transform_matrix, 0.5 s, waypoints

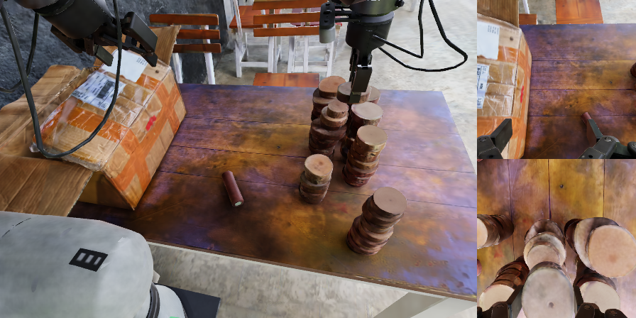R 515 -77 226, -2 -2 -100, 100 0 -2, 59. L 350 339 385, 47 -1 -88, 0 -100 2, 88. Camera -38 25 617, 61 23 -76, 22 -97 -11
right matrix: 0.001 1.000 -0.025 0.515 1.000 -0.001 -0.023 -0.077 -0.024 -0.025 -0.999 0.226; gripper: 0.059
left matrix: 0.884 0.004 0.468 0.350 0.012 -1.000 -0.014 0.339 0.468 0.017 -0.884 0.385; gripper: 0.088

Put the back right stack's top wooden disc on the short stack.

right matrix: -0.001 1.000 -0.005 0.370 1.000 0.001 -0.004 -0.016 -0.004 -0.005 -1.000 0.210; gripper: 0.018
